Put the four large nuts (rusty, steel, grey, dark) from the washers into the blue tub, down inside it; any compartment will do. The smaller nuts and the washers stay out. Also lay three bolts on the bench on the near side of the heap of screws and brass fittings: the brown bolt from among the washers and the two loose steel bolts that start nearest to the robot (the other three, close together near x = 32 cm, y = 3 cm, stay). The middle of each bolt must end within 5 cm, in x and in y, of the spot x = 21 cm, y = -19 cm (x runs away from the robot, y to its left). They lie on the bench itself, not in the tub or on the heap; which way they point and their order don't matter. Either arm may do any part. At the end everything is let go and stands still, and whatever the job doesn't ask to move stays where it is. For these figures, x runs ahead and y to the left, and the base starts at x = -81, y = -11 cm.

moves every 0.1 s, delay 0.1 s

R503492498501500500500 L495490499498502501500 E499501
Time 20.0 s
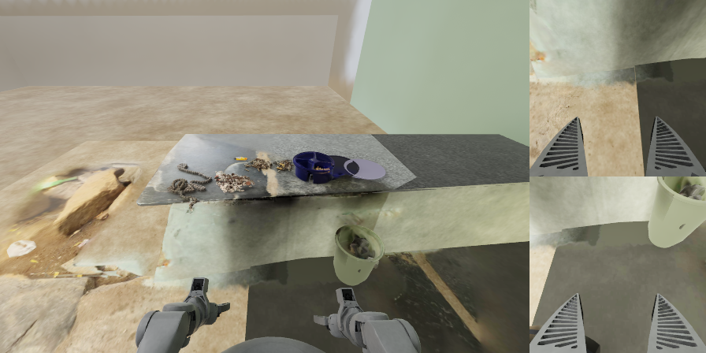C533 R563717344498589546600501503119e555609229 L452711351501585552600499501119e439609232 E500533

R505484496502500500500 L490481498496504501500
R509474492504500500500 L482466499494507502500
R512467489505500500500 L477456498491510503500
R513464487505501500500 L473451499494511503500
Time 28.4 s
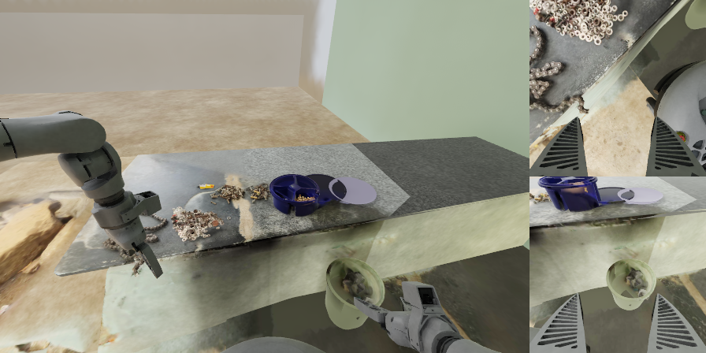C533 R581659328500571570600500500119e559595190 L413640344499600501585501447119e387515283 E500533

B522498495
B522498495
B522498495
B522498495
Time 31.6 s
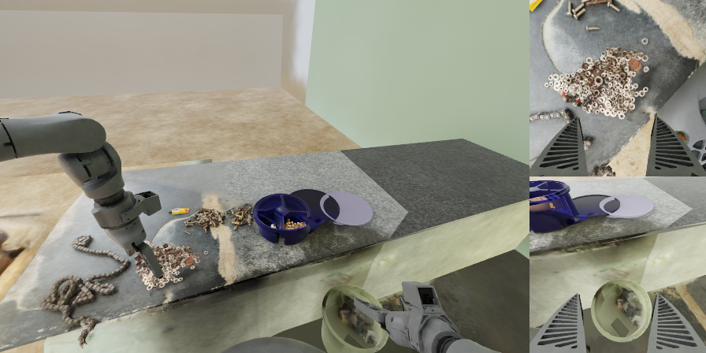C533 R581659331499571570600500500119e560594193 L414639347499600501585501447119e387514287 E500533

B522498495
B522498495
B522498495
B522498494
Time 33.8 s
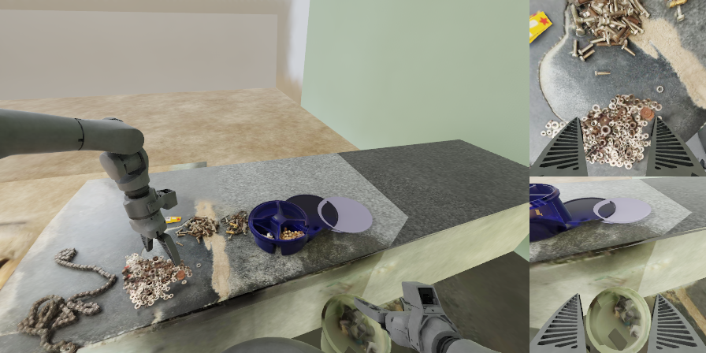C533 R579660326498571570600500502119e560595187 L417651354503600494589495456119e406515300 E500533

L509497548505500502500e542501523
L507497539505501502500e533501516
L507496526504501501500e520500509
L505497513e508500503
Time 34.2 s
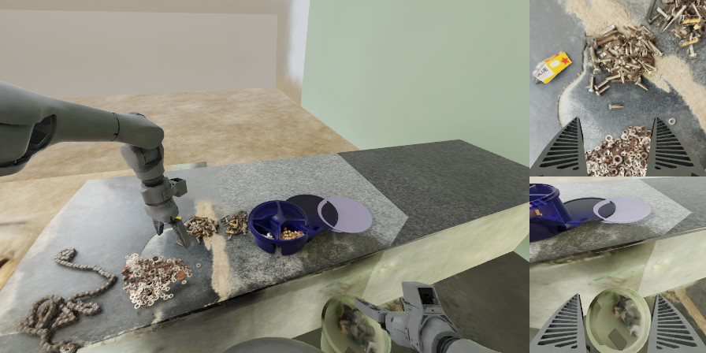C533 R579660326498571570600500502119e560595187 L419650371500600499590500456119e420515309 E500533

L502499504
hold
hold
hold
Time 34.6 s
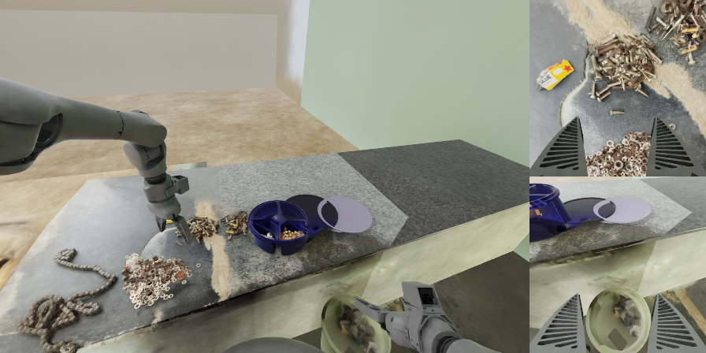C533 R579660326498571570600500502119e560595187 L420650373500600501590501456119e422515310 E500533

L502502502500500500460
L503504503500500500460
L502507502500500500460
L501508501500500500460
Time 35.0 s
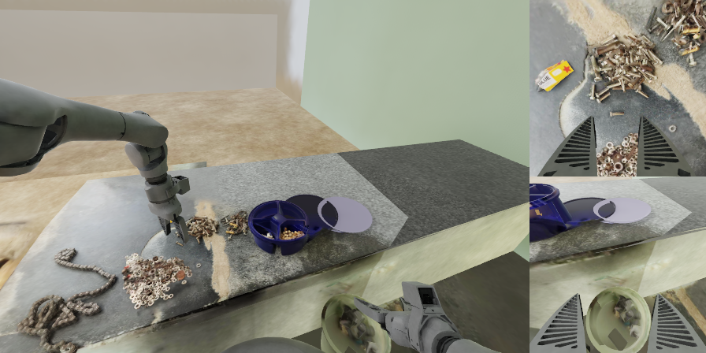C533 R579660326498571570600500502119e560595187 L420651373500600500590501456071e423516310 E500533

L501506501500501500469
L501505501500501500493
L501506501
L500507500
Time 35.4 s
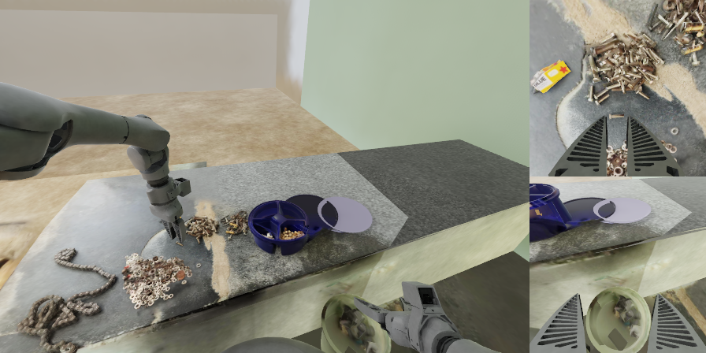C533 R579660326498571570600500502119e560595187 L421653373500600500590500456034e424518311 E500533

L500507500
L500506501
L500505501e506500502
L500504501e506499502
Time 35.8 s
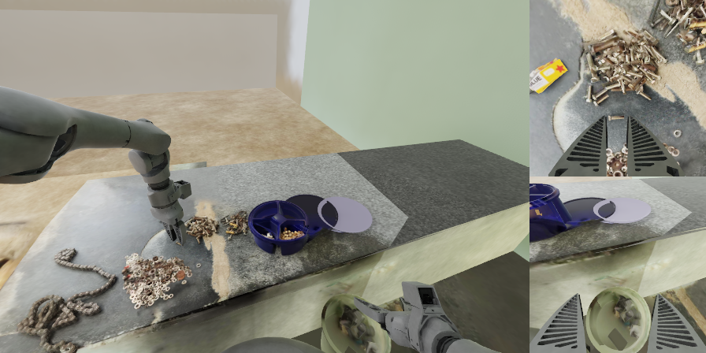C533 R579660326498571570600500502119e560595187 L421655373500600500590500456034e424520311 E500533

L502501504
L502502503
L501503500
L501503499
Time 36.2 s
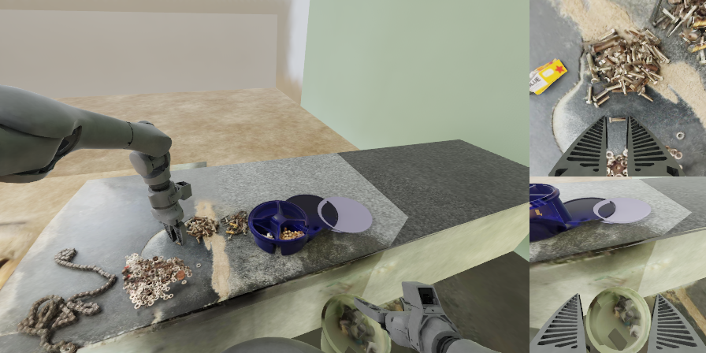C533 R579660326498571570600500502119e560595187 L420657374499600500590501456034e426520312 E500533

L500503500
L500504500
L501504500
L501504500
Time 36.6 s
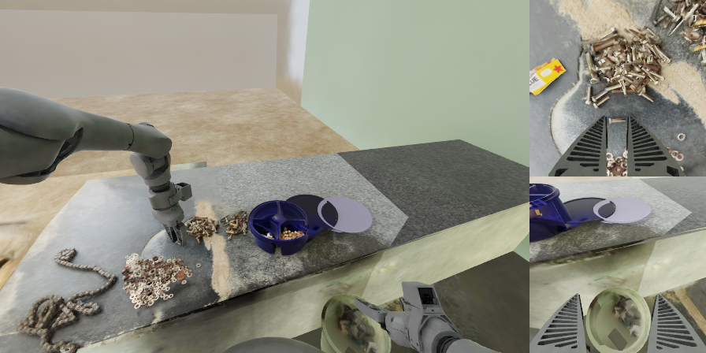C533 R579660326498571570600500502119e560595187 L420658373500600500590501456034e426521312 E500533

L500503500
L500503500
L500503500
L500503500
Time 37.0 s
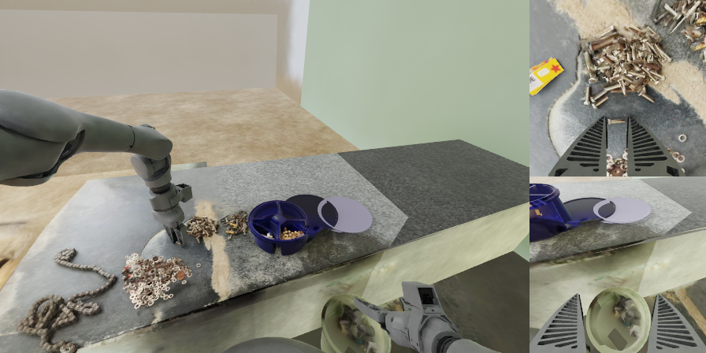C533 R579660326498571570600500502119e560595187 L421659373500600500590500456034e426522312 E500533

L500503501
hold
hold
hold
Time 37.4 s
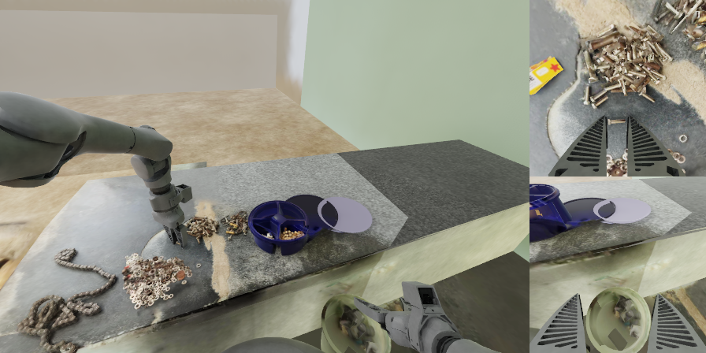C533 R579660326498571570600500502119e560595187 L420660373500600500590500456034e426522313 E500533

hold
L500500501
L500498501
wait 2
L499500501501500500495
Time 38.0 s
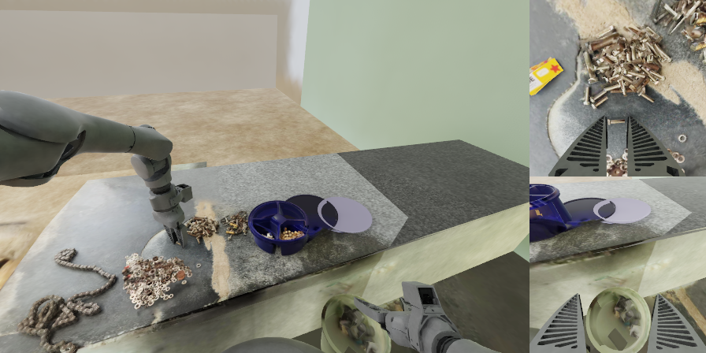C533 R579660326498571570600500502119e560595187 L421659373500600500590500456034e426522312 E500533

L499500500501500500495
L501500500500500500495
L502500501500500500495
L501500500500500500495
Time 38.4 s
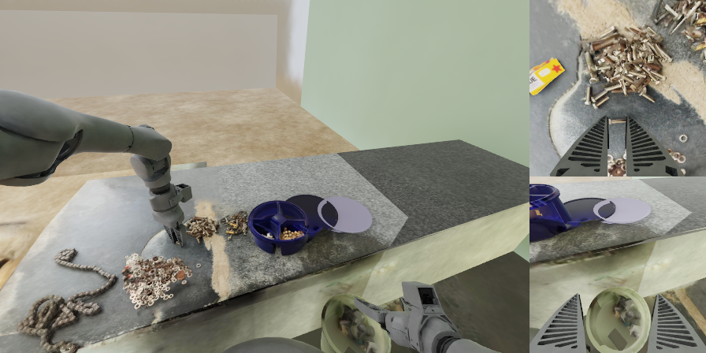C533 R579660326498571570600500502119e560595187 L420659374499600501590501456029e426521312 E500533

L500501499500500500495
L500501499500500500495
L500500500500500500495
L501500500500500500495
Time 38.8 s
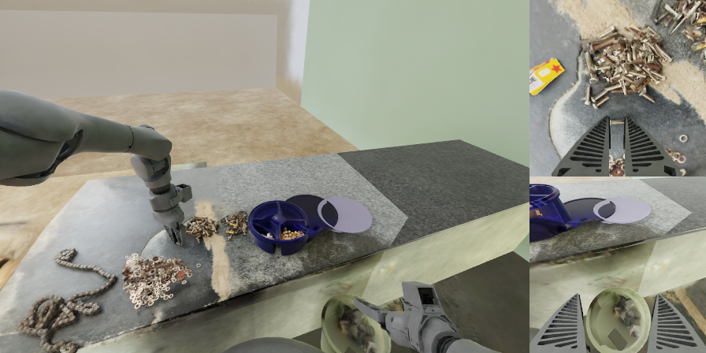C533 R579660326498571570600500502119e560595187 L420659374499600501590501455024e426521312 E500533

L501493500500500500508
L500486500
L499476501
L499469501
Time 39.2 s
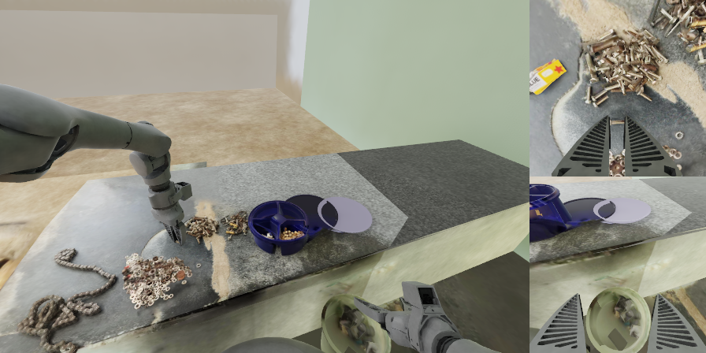C533 R579660326498571570600500502119e560595187 L421657373499600501589501455024e425520312 E500533

L499479501
L499492500
hold
L498500499
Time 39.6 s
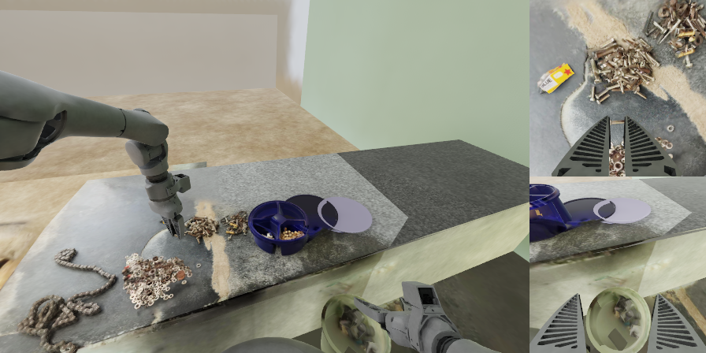C533 R579660326498571570600500502119e560595187 L421649374500600501589501455024e424514310 E500533

L498501500
L498501499
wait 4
L512500506501506500500e506499502
L544499517503522500500e520495506
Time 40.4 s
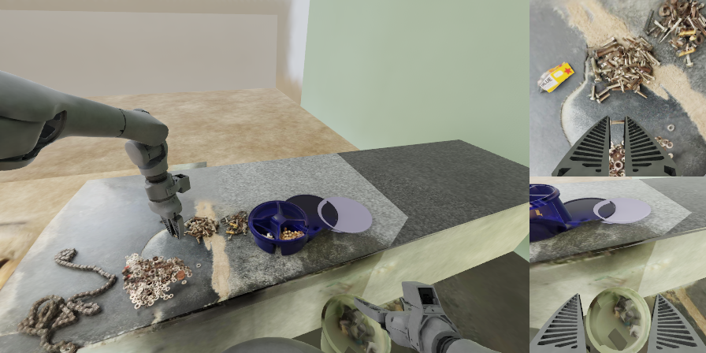C533 R579660326498571570600500502119e560595187 L421649374499600501589501454024e425514311 E500533

L588498523505542500500e537490508
L619499510503556499500e549486508
L624501484499561500500e553486504
L602504465496554501500e547488501
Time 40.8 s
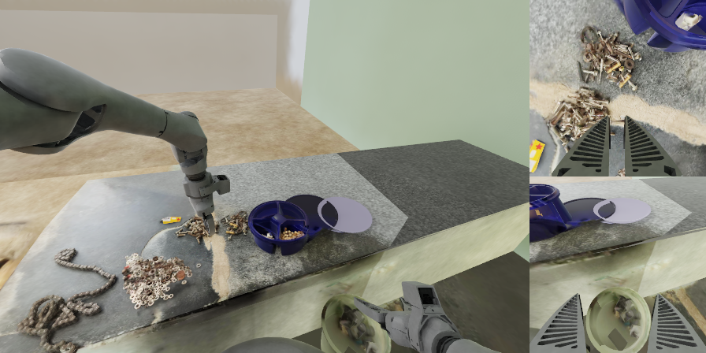C533 R579660326498571570600500502119e560595187 L454649378501600505547504412024e438511313 E500533

L563504467496536502500e531492499
L527501484498516501500e514496499
L508500496500504500500
L503499501
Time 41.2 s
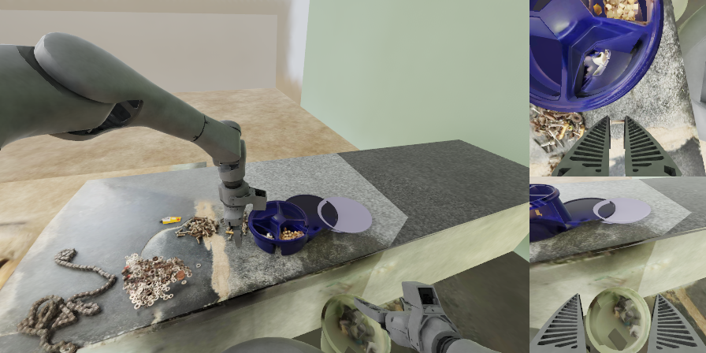C533 R579660326498571570600500502119e560595187 L475650369500600500507500400024e449508313 E500533

hold
hold
hold
L502506501
L502512501
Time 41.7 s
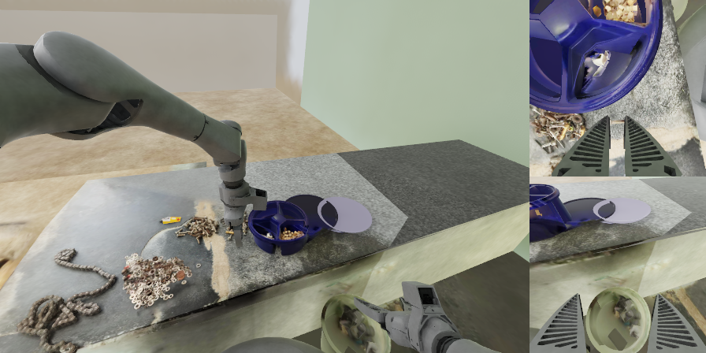C533 R579660326498571570600500502119e560595187 L476651369500600501507501400024e449508313 E500533

L502516500
L502516501
L502513501
L501511500
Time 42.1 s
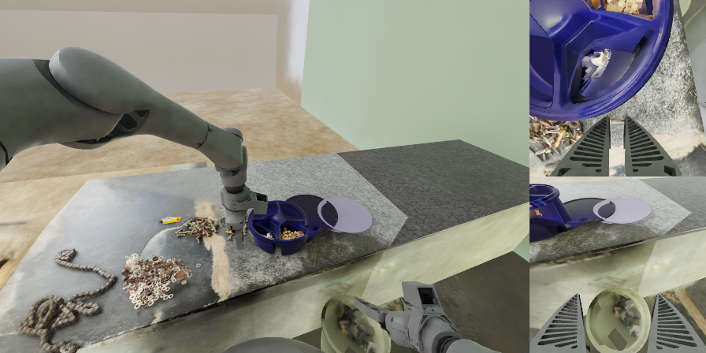C533 R579660326498571570600500502119e560595187 L476655369500600501507501400024e450512314 E500533

L500510500
L500507500
L500505500
L500503501500501500514
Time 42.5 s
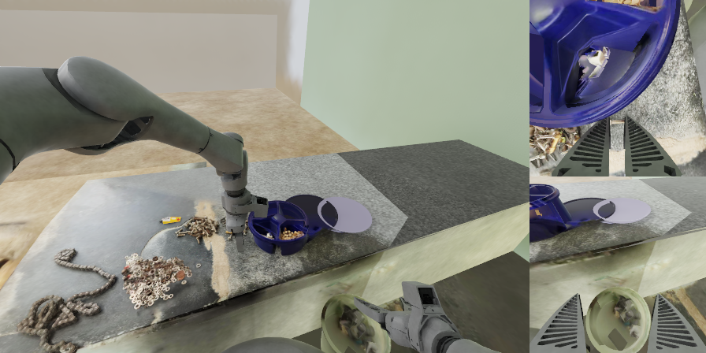C533 R579660326498571570600500502119e560595187 L476658369500600501507501400024e451514315 E500533

L500502501500501500512
L500502500500500500507
hold
hold
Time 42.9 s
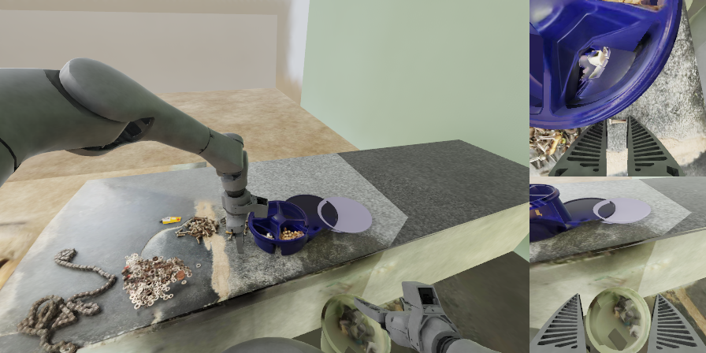C533 R579660326498571570600500502119e560595187 L477658369500600501507501400034e451514315 E500533

hold
L500495500
L500488500
L499472501500500500495
L500460500500500500495
